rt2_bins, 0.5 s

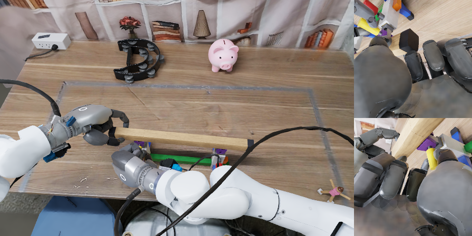R 397 118 139, 85 -3 -52, -5 -100 -2, 13, tips -34 -153 231, -34 -175 231, -9 -140 134, 11 -142 126, 27 -153 114. L 437 163 175, -3 -47 -88, 100 -6 -1, 26, tips -39 151 227, -39 186 228, -13 148 138, 9 151 137, 24 157 119. Camera 111 -3 786, 53 2 -85, 3 -100 0

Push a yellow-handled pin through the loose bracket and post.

0 135 128 128 128 128 128 255 128 128 128 128 128 128 128 128 128 128 128 128 128 128 128 128 128 128 128 128 128 255 128 128 128 128 128 128 128 128 128 128 128 128 128 128 128
